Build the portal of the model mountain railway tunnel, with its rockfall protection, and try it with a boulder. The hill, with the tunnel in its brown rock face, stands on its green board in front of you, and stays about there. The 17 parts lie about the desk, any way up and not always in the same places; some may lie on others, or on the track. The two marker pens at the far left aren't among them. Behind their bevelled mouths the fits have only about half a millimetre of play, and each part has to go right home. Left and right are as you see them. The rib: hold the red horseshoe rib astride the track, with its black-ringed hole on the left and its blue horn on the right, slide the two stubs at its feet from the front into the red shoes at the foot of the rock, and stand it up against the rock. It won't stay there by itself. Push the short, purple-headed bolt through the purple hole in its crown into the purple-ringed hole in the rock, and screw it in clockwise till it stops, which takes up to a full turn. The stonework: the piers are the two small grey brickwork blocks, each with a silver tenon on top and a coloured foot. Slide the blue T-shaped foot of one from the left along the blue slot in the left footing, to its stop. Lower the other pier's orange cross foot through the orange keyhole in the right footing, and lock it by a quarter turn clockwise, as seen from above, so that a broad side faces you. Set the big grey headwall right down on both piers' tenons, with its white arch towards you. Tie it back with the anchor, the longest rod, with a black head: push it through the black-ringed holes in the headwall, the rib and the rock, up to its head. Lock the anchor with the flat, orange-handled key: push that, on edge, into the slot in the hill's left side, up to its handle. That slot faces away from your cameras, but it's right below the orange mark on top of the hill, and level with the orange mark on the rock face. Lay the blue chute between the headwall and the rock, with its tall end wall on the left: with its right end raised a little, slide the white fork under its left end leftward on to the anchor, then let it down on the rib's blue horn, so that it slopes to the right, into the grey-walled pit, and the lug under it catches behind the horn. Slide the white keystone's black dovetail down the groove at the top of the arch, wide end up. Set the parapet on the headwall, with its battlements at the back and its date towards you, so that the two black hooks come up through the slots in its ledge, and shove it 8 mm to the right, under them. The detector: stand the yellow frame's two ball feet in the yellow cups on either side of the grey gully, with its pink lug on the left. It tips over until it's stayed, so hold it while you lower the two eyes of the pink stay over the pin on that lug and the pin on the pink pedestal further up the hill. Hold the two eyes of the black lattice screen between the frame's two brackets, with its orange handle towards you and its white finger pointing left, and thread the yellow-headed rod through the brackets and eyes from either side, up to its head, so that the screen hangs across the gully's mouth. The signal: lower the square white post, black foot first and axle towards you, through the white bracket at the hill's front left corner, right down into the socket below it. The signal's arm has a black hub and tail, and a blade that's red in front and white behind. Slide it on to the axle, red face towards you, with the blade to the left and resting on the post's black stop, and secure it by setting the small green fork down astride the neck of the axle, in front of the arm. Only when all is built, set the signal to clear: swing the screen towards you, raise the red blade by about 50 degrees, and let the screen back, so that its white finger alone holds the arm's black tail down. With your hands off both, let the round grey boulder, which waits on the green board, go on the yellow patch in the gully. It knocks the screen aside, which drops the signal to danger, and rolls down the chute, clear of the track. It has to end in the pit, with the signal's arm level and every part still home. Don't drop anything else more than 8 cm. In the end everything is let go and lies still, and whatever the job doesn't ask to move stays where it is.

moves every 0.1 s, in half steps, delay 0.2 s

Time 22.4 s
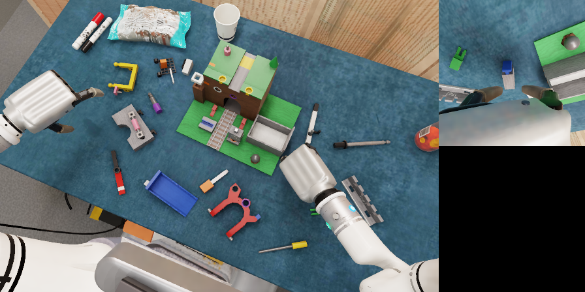C572 R549669289525595520437501577028e576574243 L426644318528593525569463562095e369564277

R520538496503482497500
R519532493502486495500
R510526498502492495500
R506526504
R507522501
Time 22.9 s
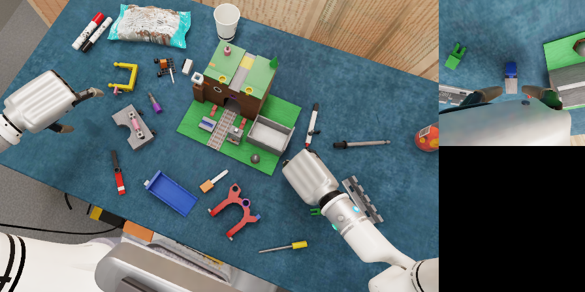C572 R551675290525594524430500571028e576579242 L426644318528593525569463562095e369564277

R506518500
R507518501
R506518500
R504512499
